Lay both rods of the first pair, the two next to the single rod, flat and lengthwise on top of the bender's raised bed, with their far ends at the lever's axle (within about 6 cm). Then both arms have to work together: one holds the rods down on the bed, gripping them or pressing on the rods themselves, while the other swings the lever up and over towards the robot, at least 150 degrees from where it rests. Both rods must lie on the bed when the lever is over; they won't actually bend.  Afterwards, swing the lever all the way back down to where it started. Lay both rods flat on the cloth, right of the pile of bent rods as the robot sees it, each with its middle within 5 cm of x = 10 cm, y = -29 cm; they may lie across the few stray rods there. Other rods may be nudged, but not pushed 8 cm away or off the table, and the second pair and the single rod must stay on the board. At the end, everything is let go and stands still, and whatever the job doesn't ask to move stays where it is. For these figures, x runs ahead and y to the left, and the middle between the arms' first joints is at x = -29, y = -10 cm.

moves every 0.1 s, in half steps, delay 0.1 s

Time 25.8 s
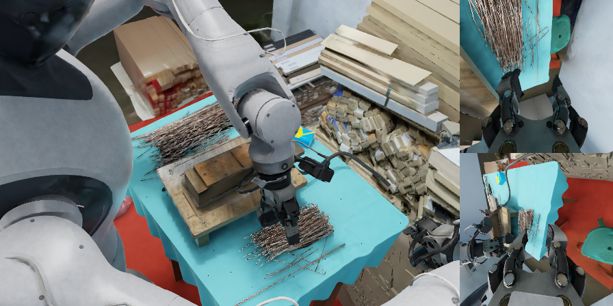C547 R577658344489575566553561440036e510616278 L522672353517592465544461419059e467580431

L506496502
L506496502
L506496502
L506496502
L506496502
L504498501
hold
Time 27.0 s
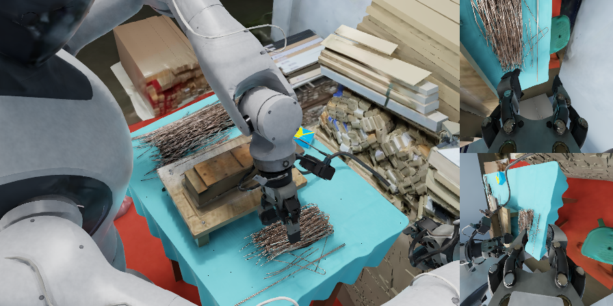C547 R577658344489575566553561440036e510616278 L523671353517592465545461419059e467579431

hold
hold
hold
hold
hold
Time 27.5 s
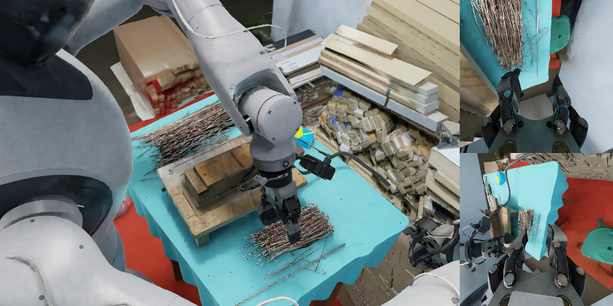C547 R577658344489575566553561440036e510616278 L523671353517592465545461419059e467579431

hold
hold
hold
hold
hold
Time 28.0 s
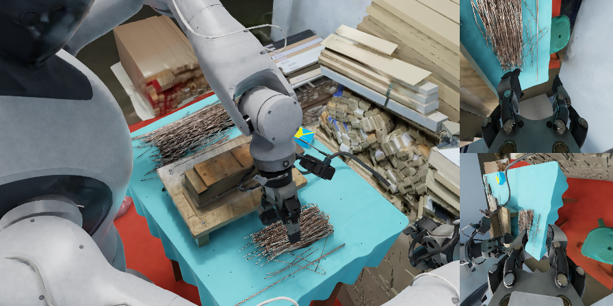C547 R577658344489575566553561440036e510616278 L523671353517592465545461419059e467579431

done
